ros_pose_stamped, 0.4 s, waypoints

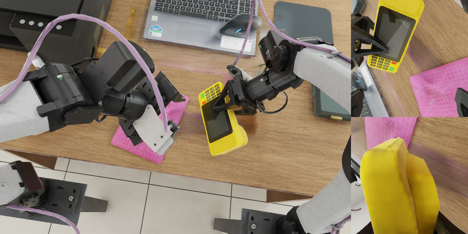R 268 -110 101, -28 64 -72, 8 -73 -68, 38. L 196 25 189, 21 -62 -75, -64 50 -59, 90. Camera -3 8 714, 35 -1 -94, 14 -99 6
right_pose: {position: {x: 0.2679, y: -0.1097, z: 0.1006}, orientation: {x: -0.923, y: -0.091, z: 0.117, w: 0.356}}
right_gripper: {position: 0.0379}
left_pose: {position: {x: 0.1964, y: 0.0247, z: 0.1888}, orientation: {x: 0.358, y: -0.865, z: 0.349, w: 0.025}}
left_gripper: {position: 0.0896}

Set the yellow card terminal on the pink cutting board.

right_pose: {position: {x: 0.2617, y: -0.1023, z: 0.1149}, orientation: {x: -0.907, y: -0.083, z: 0.139, w: 0.389}}
right_gripper: {position: 0.0000}
left_pose: {position: {x: 0.1853, y: -0.0480, z: 0.1862}, orientation: {x: 0.158, y: -0.923, z: 0.350, w: 0.034}}
